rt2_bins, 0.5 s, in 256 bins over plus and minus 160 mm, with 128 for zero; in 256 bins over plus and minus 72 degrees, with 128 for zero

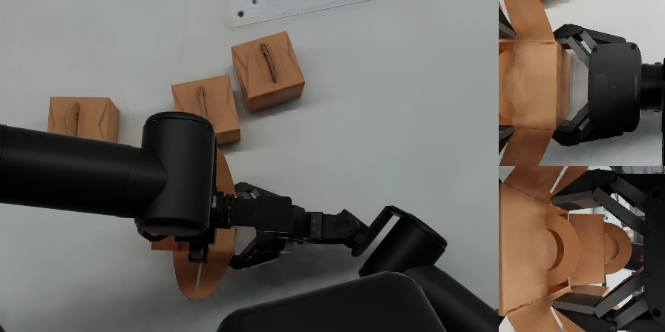R 237 72 44, 25 92 -31, 97 -26 1, 93. L 244 92 99, 0 0 -100, -97 24 0, 84. Camera 148 39 1050, 17 -4 -98, -20 -98 0

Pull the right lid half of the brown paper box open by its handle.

0 128 128 128 128 128 128 43 128 126 125 128 128 128 107
